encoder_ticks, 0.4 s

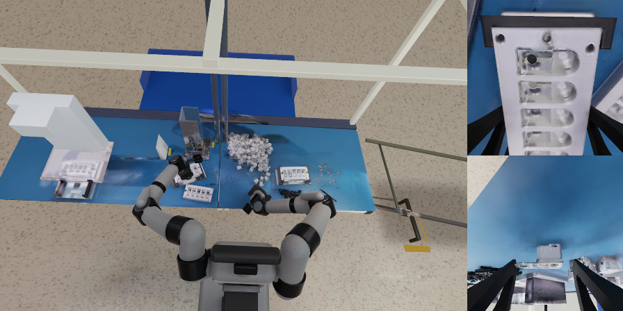R joints -58 29 -104 -98 -52 44 -64, 397 -114 27, 39 -34 -85, 65 76 -1, 57. L joints -40 46 -47 -80 -3 38 -59, 490 302 52, 5 -13 -99, -89 -45 2, 76. Camera -99 39 1352, 48 1 -88, 6 -100 2
1392,2377,869,930,1453,2550,1318,57,1596,2568,1508,1139,2019,2476,1380,76

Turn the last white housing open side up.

1402,2478,1000,923,1607,2302,1388,58,1596,2568,1508,1139,2019,2476,1380,62
